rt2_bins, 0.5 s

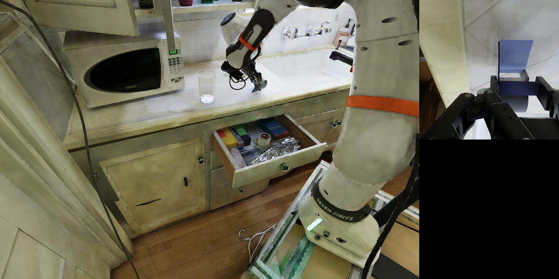R 512 -367 55, -19 -49 -85, 93 -37 1, 44. Camera 53 457 518, 50 -53 -68, -73 -68 0

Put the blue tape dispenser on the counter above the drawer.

0 128 128 128 127 128 128 242
